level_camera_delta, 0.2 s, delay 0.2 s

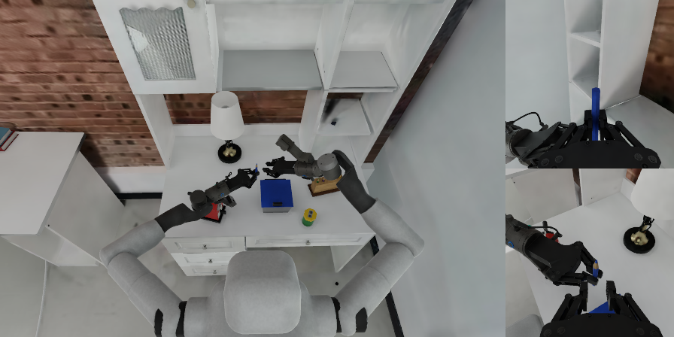R 62 873 611, -74 54 39, 47 0 88, 23. L 24 940 632, 85 0 53, -53 2 85, 8. Camera 1195, 1 82 57, 100 -1 0

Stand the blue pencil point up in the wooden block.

R500500500500500500501 L501499501502500501492
